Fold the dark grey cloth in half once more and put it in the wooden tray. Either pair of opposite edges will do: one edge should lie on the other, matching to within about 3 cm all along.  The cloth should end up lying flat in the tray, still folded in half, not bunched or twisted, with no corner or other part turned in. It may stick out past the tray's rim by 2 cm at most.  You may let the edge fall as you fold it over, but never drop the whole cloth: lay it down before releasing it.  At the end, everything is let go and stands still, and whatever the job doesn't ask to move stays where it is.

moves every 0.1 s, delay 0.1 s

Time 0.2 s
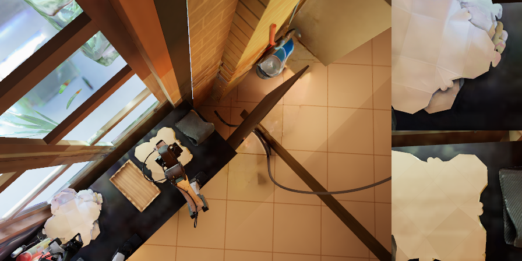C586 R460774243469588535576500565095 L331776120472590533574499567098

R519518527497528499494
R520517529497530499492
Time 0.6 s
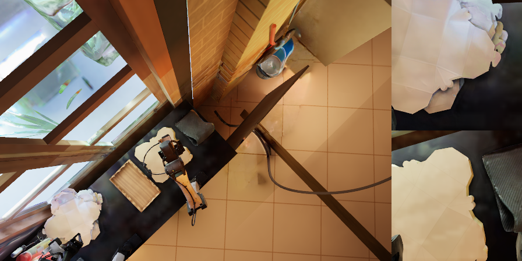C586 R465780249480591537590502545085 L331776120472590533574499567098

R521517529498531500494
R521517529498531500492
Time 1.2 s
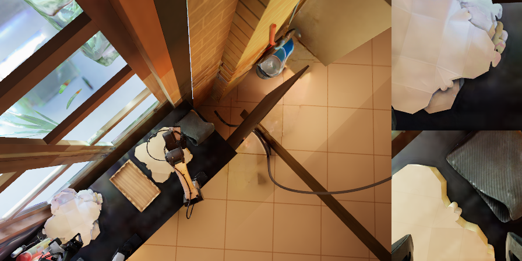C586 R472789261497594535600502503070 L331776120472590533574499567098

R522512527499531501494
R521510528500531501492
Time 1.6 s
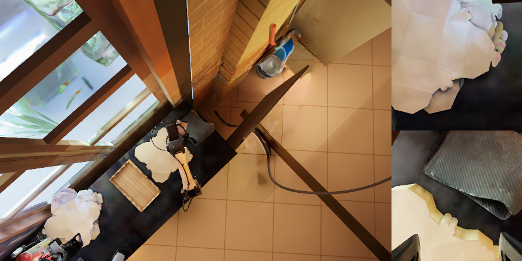C586 R478795268506595530597502474059 L331776120472590533574499567098

R522510527501531501494
R521509525501529501492
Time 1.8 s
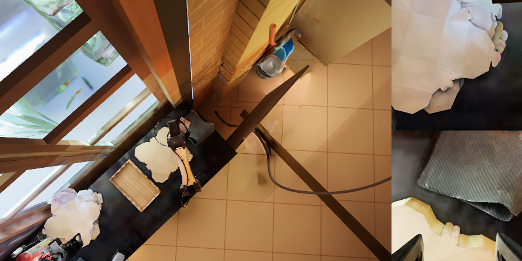C586 R481798272509596527592503461054 L331776120472590533574499567098

R519508521500526501494
R517506518501523501500
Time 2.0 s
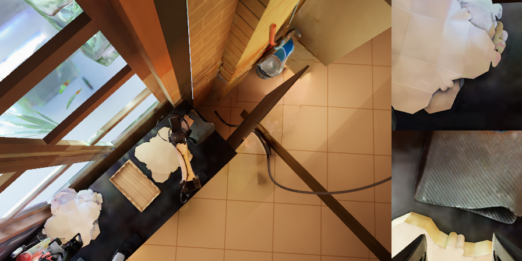C586 R483800276511596525586503449049 L331776120472590533574499567098

R513502512501516500500
R512502508500514499495
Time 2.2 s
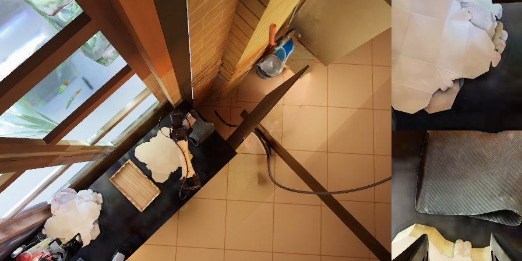C586 R484802278512596524581504442047 L331776120472590533574499567098

R511500508500512499495
R511502508499512499500
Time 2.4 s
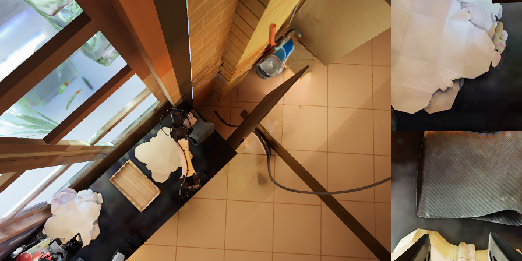C586 R485802280513596524577505436044 L331776120472590533574499567098

R512503506498511499500
R512504504498511498500
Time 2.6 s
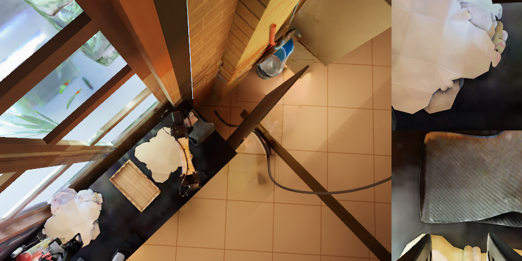C586 R486803281513596524574506433043 L331776120472590533574499567098

R512503504498510498500
R511503503498509498500
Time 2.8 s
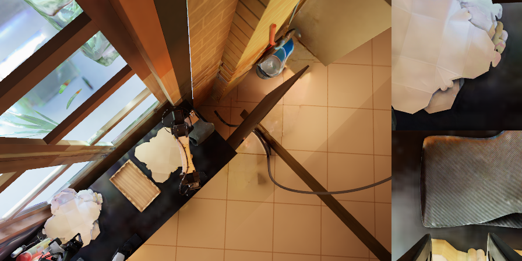C586 R487804283514596523571507430043 L331776120472590533574499567098

R510501501498507498500
R509500498498505498500
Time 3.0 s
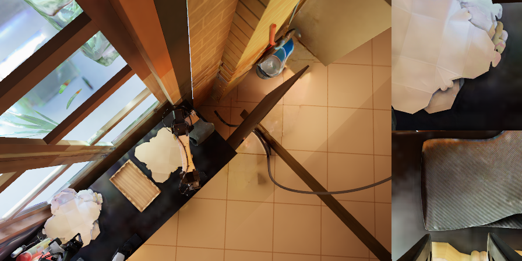C586 R487804284514596523568507427043 L331776120472590533574499567098

R508499497498504497500
R508499497498503497500
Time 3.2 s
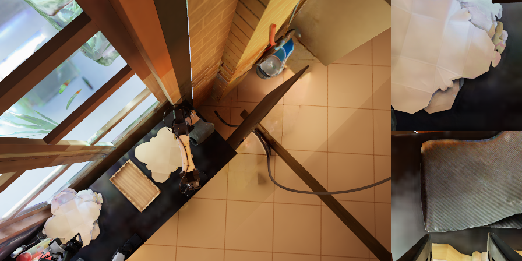C586 R488805284514596523567508426043 L331776120472590533574499567098

R507499497498503497500
R507499497498502497500
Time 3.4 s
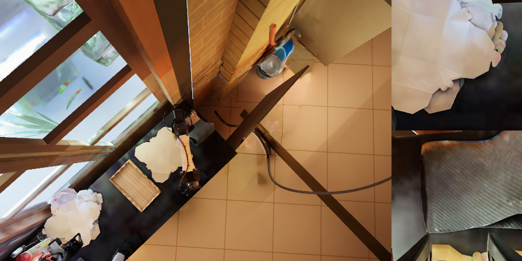C586 R488804284515596523567508426043 L331776120472590533574499567098

R505500496497501498500
R503501497
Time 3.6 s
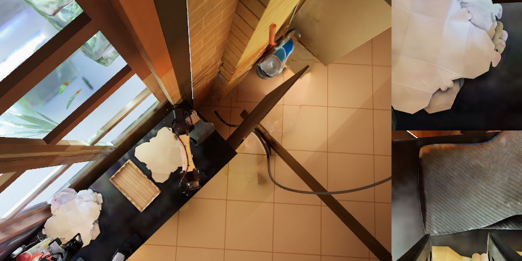C586 R489804284516596522566506425043 L331776120472590533574499567098

R501501498
hold
